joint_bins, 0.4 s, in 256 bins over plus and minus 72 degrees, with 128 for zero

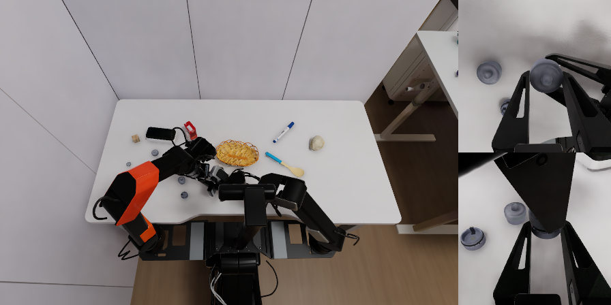R joints 64 132 -43 -79 0 2, 230 145 52, 43 89 -16, 90 -44 0, 26. L joints -42 98 -67 44 10 -35, 231 153 75, 31 -4 -95, -10 -99 1, 29. Camera -167 38 937, 49 -1 -87, 0 -100 1

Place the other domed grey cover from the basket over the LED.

128 129 128 127 128 128 0 128 128 129 126 128 127 0
